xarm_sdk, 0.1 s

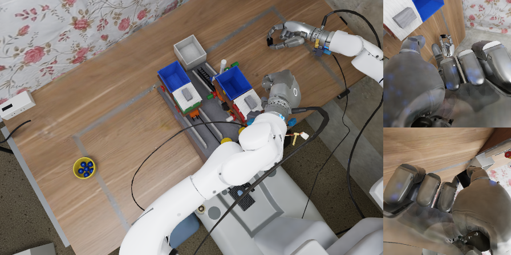R 592 -331 122, 17 72 -68, -89 40 20, 20, tips -59 -147 235, -57 -175 236, -29 -143 139, -8 -143 134, 11 -149 126. L 399 -81 378, 57 5 -82, 36 -92 19, 17, tips -61 153 218, -60 179 220, -33 153 124, -12 156 120, 8 161 112. Camera 275 271 1205, 20 -14 -97, -58 -81 0
right.set_servo_cartesian([591.5, -330.8, 122.2, 163.5, 45.2, -125.9])
right.set_gripper_position(177)
right.move_thumb(-58.8, -146.8, 234.6)
right.move_index(-56.8, -175.5, 235.6)
right.move_middle(-29.1, -142.8, 138.9)
right.move_ring(-8.3, -143.4, 134.2)
right.move_little(11.4, -148.9, 126.0)
left.set_servo_cartesian([398.6, -80.9, 378.4, 166.9, -32.7, 28.4])
left.set_gripper_position(149)
left.move_thumb(-61.1, 153.3, 218.4)
left.move_index(-60.3, 178.6, 219.7)
left.move_middle(-32.9, 153.4, 123.8)
left.move_ring(-11.5, 155.7, 119.6)
left.move_little(8.1, 161.3, 112.4)

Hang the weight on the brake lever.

right.set_servo_cartesian([624.4, -291.1, 130.1, 169.7, 45.2, -113.6])
right.set_gripper_position(0)
right.move_thumb(-59.1, -146.2, 234.8)
right.move_index(-56.9, -175.6, 235.6)
left.set_servo_cartesian([398.9, -81.4, 378.8, 166.8, -32.9, 28.5])
left.set_gripper_position(172)
left.move_thumb(-60.6, 154.1, 218.1)
left.move_index(-60.3, 178.5, 219.7)
left.move_middle(-33.0, 153.5, 123.6)
